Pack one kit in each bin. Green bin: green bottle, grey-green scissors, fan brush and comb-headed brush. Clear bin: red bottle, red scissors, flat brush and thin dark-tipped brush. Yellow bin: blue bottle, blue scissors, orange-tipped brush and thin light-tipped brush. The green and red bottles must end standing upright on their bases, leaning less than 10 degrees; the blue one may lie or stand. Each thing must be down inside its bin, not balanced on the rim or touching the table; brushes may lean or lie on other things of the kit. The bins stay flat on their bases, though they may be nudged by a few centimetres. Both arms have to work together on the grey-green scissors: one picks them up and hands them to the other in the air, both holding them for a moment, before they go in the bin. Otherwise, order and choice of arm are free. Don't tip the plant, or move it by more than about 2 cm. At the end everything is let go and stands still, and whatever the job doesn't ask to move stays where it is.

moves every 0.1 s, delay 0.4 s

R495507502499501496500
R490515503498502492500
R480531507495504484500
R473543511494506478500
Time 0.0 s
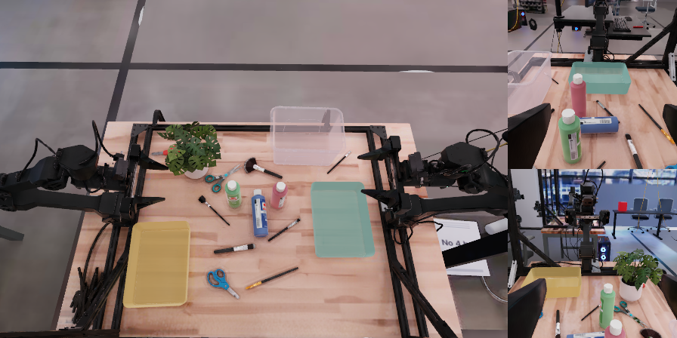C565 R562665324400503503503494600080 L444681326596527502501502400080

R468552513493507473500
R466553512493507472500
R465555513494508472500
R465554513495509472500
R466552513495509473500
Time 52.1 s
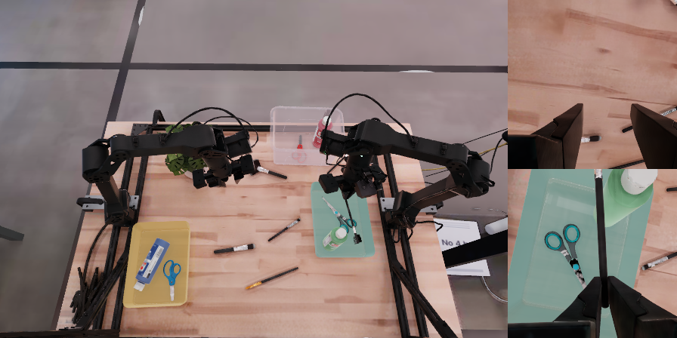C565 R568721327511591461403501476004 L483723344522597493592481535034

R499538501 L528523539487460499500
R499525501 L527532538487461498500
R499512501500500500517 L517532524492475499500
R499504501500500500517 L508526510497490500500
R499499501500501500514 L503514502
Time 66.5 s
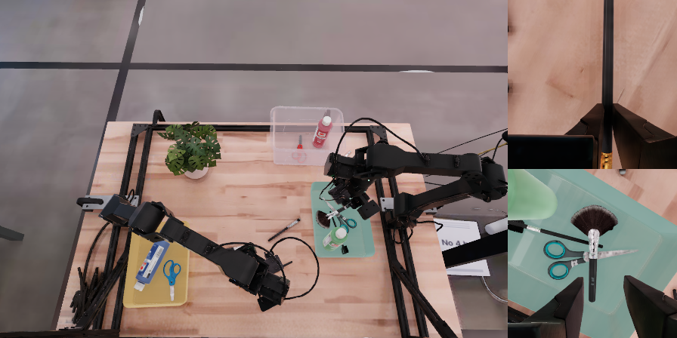C565 R561723327491599493445501584027 L500742278523597510547498412007

R452531485503501497500 L430490509497473502494
R471528491502501498500 L430496509498475502494
R487522497 L430501509499476501494
R497512500 L435518509500480501494
R500505500 L441532507500483500494
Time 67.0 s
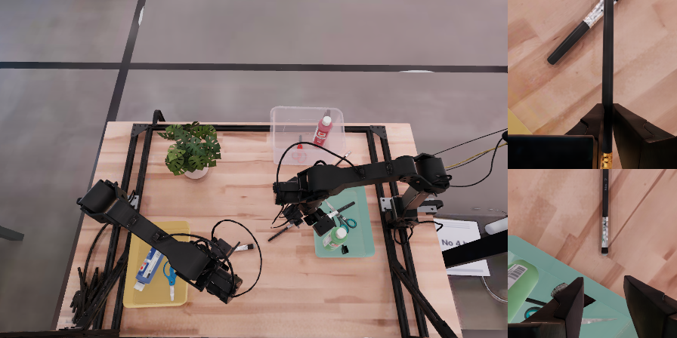C565 R533734318498600498443500582027 L465734281514598513584495446007

L464544505500490500494
L485549502500496500494
L497538500
L499525499
L500511500500500500517
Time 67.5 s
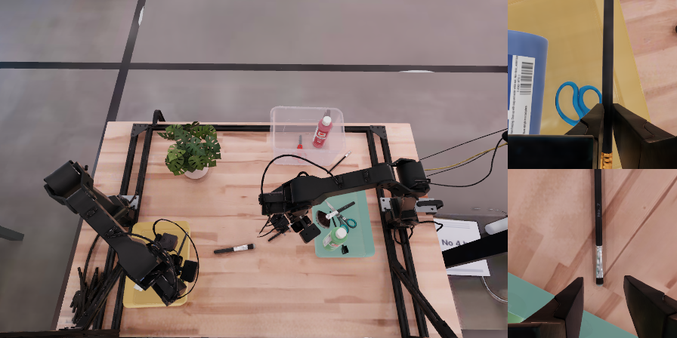C565 R530739317499600499443500583027 L435744284508598517597496476007

L500504500500500500517
L500500500500500500513
hold
hold
hold
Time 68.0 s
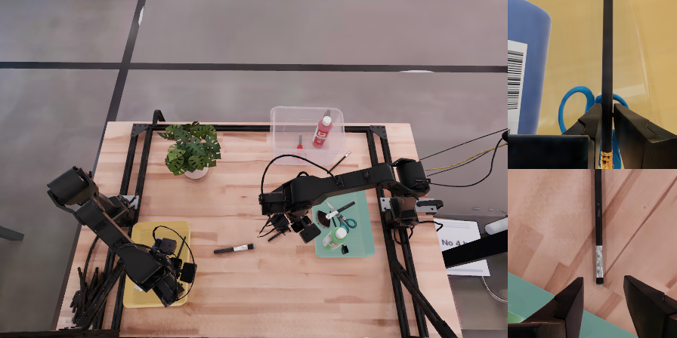C565 R530739317499600499443500583027 L435755284509598517597495476021

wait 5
R500507500 L500490500
R500514501 L499480500
R500528501 L499459501
R499539501 L499444501
R500539501 L499452500
R500532501 L499469501
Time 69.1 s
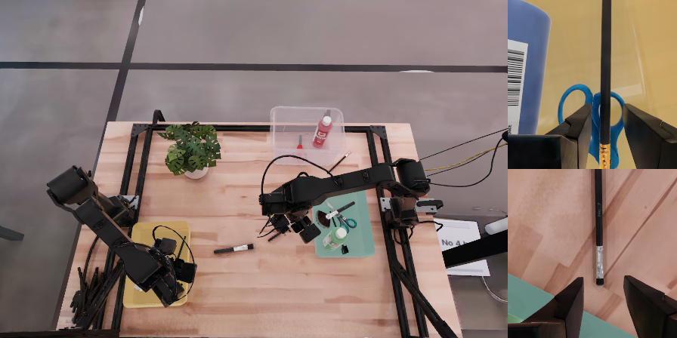C565 R530742317499600499443500582027 L435752284509598517597496476022

R500522501 L500487500
R499515500 L500495500
R500507500500500499473
R500502500500500500473
R501501500500500500484
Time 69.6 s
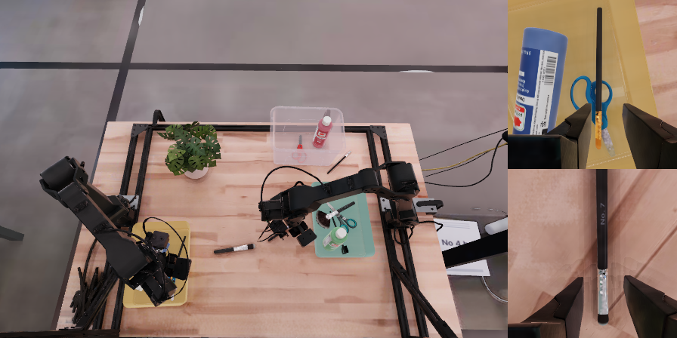C565 R530758317499600499443500582027 L434733284509598517597496476022

R501501500500500499493
R501501500500500499494
R500501500500500500494
R501502500
hold
